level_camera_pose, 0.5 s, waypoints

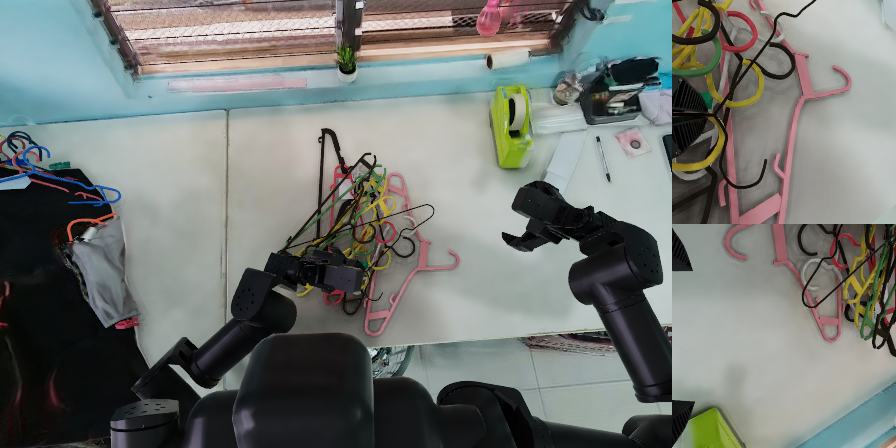R 370 979 441, -32 81 49, 41 -34 85, 94. L 38 1117 356, 60 77 23, -17 41 -90, 3. Camera 1162, -1 92 39, 100 1 0
R593745360468581549541466585094 L510779339560577523483541410003

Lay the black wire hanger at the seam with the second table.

R593745360468581549541465584094 L510772339560577523483541410000
